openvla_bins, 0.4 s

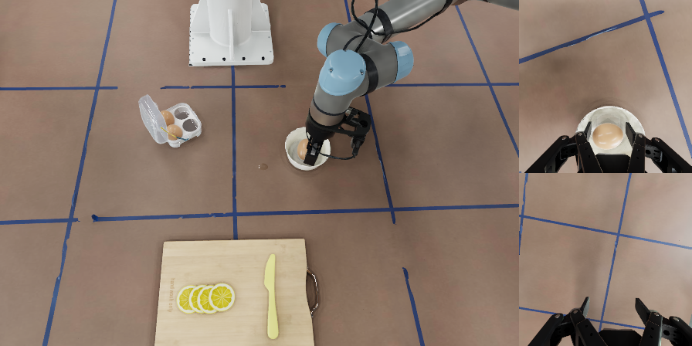R -846 -113 687, -7 38 92, -98 16 -14, 87. L 139 -59 884, -4 42 91, -31 86 -41, 70. Camera 799, 5 -42 -91

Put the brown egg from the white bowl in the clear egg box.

128 128 128 128 128 128 254 127 124 119 130 131 158 203
